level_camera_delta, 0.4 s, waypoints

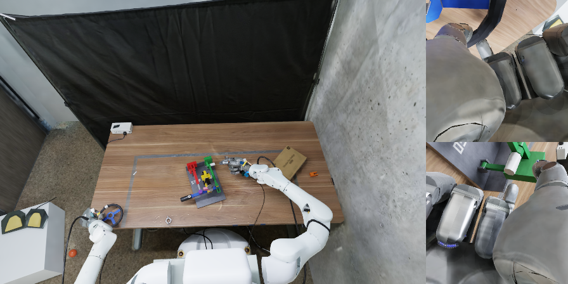R 29 1246 695, -98 21 -3, -16 -81 -56, 29, tips -42 -145 232, -40 -182 233, -13 -144 130, 6 -146 130, 25 -150 123. L -651 1339 433, 4 96 27, -98 -1 20, 10, tips -32 152 232, -33 169 231, -12 143 138, 9 144 134, 28 149 125. Camera 1391, -1 83 56, 100 2 0

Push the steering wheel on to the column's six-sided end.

R421416458524463501503t500500500i500500500 L560390490514521520490r500500500l500500500
